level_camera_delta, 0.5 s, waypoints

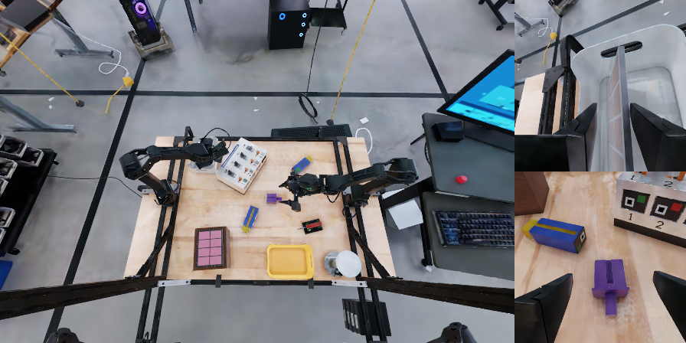R 118 958 305, -81 59 2, 2 0 100, 71. L -275 952 540, -30 69 66, 90 43 -3, 26. Camera 1054, 0 91 40, 100 0 0

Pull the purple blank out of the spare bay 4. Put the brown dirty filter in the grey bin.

R500501500500499502501 L505475485500500500507
